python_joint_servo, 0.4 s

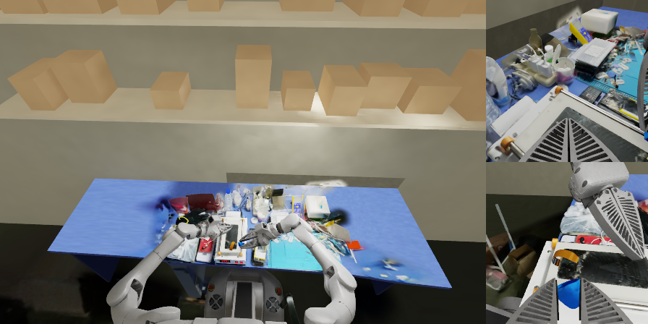R joints -43 -42 -54 -82 24 -9 69, 481 17 133, -11 80 -59, 99 13 -1, 29. L joints 62 58 34 -107 -42 35 -29, 578 93 137, 45 -65 -61, -82 -57 0, 0. Camera -83 -12 1363, 70 3 -71, 4 -100 0
right.servo_j([-0.746, -0.741, -0.943, -1.427, 0.416, -0.151, 1.200])
right.gripper.move(0.029)
left.servo_j([1.089, 1.016, 0.597, -1.871, -0.741, 0.617, -0.500])
left.gripper.move(0.000)

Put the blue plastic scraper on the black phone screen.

right.servo_j([-0.732, -0.702, -0.963, -1.413, 0.417, -0.157, 1.169])
right.gripper.move(0.025)
